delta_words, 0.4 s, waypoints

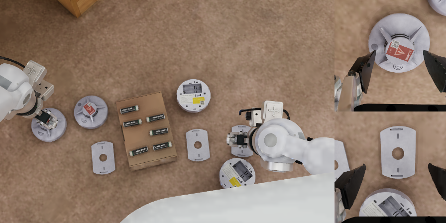R 211 1128 271, -4 97 24, 99 6 -8, 79. L -336 1136 330, 0 100 1, 86 0 -51, 65. Camera 1192, 0 95 30, 100 0 0

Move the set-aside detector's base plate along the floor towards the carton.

R down 18 away 2 tipaway 1 ccw 2 tipright 4 close 1 L right 1 up 28 near 3 tipaway 0 open 1
